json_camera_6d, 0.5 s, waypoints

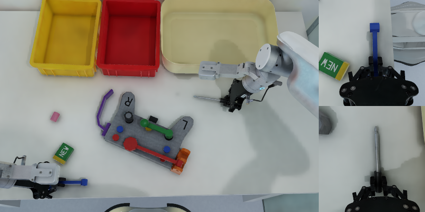R 203 -16 916, -24 32 92, 18 -91 37, 14. L -260 200 812, 56 30 77, -1 93 -36, 8. Camera 857, 3 -37 -93
{"right": {"position": [0.203, -0.016, 0.916], "rotation": [-0.954, -0.251, -0.164, 0.178, -0.914, 0.365], "gripper": 0.014}, "left": {"position": [-0.260, 0.200, 0.812], "rotation": [0.826, -0.200, -0.527, -0.005, 0.932, -0.363], "gripper": 0.008}}

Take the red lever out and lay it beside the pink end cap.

{"right": {"position": [0.203, -0.017, 0.917], "rotation": [-0.954, -0.251, -0.164, 0.178, -0.914, 0.363], "gripper": 0.027}, "left": {"position": [-0.259, 0.198, 0.811], "rotation": [0.825, -0.197, -0.529, -0.007, 0.933, -0.359], "gripper": 0.022}}
